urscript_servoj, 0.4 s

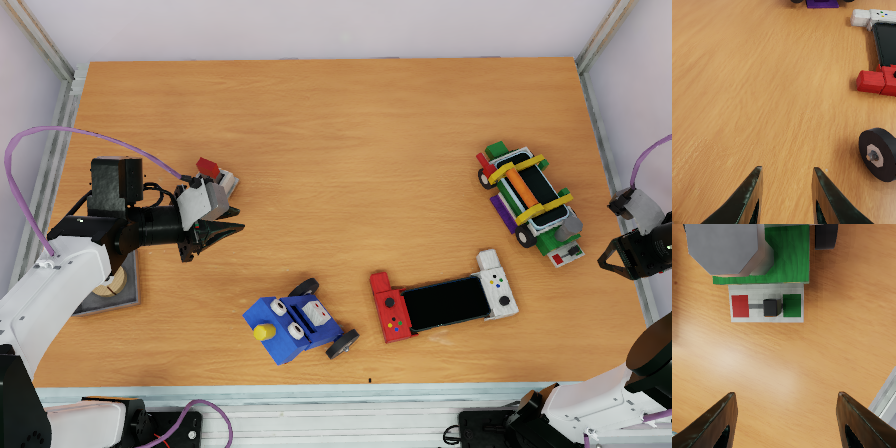R joints -41 100 79 -71 -15 -62, 264 -471 117, 13 21 -97, 39 -91 -14, 51. L joints -4 83 49 -21 53 49, 315 153 156, 29 -82 -50, -94 -33 0, 26. Camera 0 -3 863, 40 -1 -92, -1 -100 1
servoj([-0.7106, 1.7420, 1.3750, -1.2359, -0.2553, -1.0874]) # right
rq_move(114) # right
servoj([-0.0738, 1.4570, 0.8566, -0.3731, 0.9187, 0.8606]) # left
rq_move(184) # left

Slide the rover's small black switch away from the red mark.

servoj([-0.7082, 1.7425, 1.3558, -1.2079, -0.2163, -1.0928]) # right
rq_move(113) # right
rq_move(183) # left
